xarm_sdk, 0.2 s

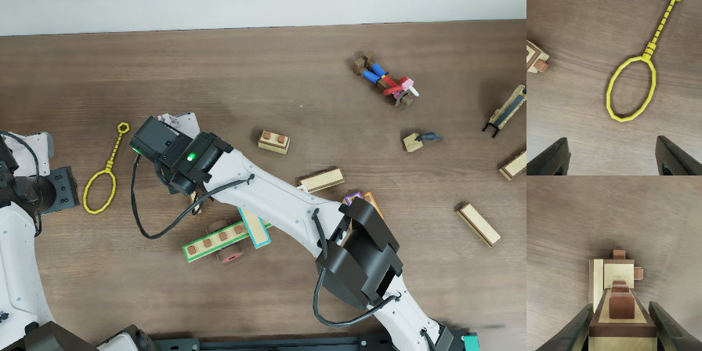R 343 150 115, 41 12 -91, 29 -96 0, 31. L 294 388 150, 41 8 -91, 20 -98 1, 52. Camera 29 31 896, 35 -1 -94, -3 -100 0
right.set_servo_cartesian([343.2, 150.2, 115.5, -179.9, -25.1, 16.8])
right.set_gripper_position(282)
left.set_servo_cartesian([294.4, 388.1, 150.3, 179.4, -24.8, 11.8])
left.set_gripper_position(469)

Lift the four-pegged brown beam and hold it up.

right.set_gripper_position(0)
left.set_servo_cartesian([294.1, 390.1, 151.4, 179.6, -24.7, 12.1])
left.set_gripper_position(476)
